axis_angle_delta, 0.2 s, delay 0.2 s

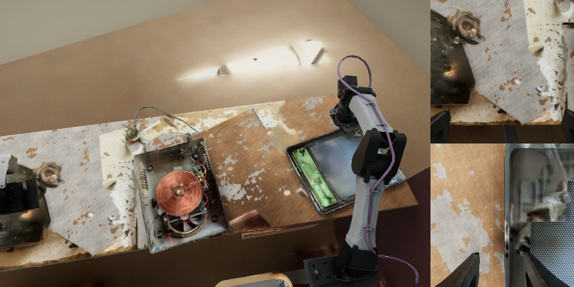R 493 -585 30, 5 -34 -94, -97 -22 3, 35. L 274 445 298, 45 -1 -89, 1 -100 2, 90. Camera 5 -1 951, 46 -7 -88, -14 -99 0

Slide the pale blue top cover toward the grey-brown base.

right position: -0.4 0.1 -0.9; rotation: 0.27 0.96 0.00 1.3; gripper: 0.0
left position: 0.0 0.0 0.0
